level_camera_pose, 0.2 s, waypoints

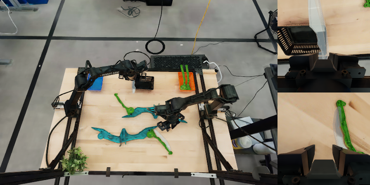R 206 967 185, 3 87 -49, -85 -23 -47, 32. L -31 922 533, 7 94 35, -99 2 13, 26. Camera 1035, 1 91 42, 100 -1 0
R552742296503587451415477453032 L492730383507594535401502513026

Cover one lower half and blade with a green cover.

R555740304497590456414475455028 L488730380505594535400503506000
